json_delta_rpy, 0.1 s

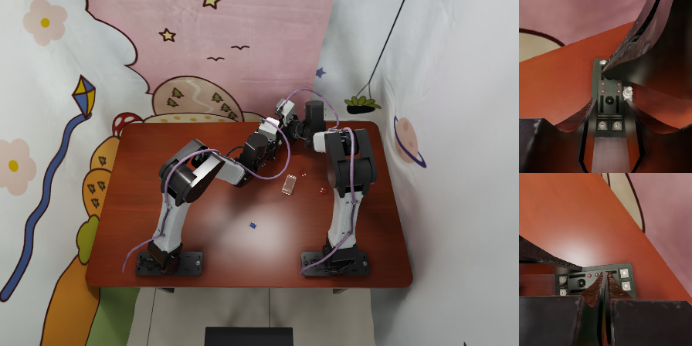R 457 -85 46, 49 75 -44, 84 -54 2, 0. L 426 -68 34, 85 -41 -32, -43 -90 1, 28. Camera -179 -43 970, 46 2 -89, 1 -100 -2

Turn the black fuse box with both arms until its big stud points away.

{"right": {"position": {"x": -2.7, "y": 2.5, "z": -0.9}, "rotation": {"roll": 0.1, "pitch": 0.3, "yaw": 1.9}}, "left": {"position": {"x": -1.0, "y": 1.9, "z": 0.1}, "rotation": {"roll": 0.1, "pitch": -0.1, "yaw": 1.9}, "grip": 0.19}}
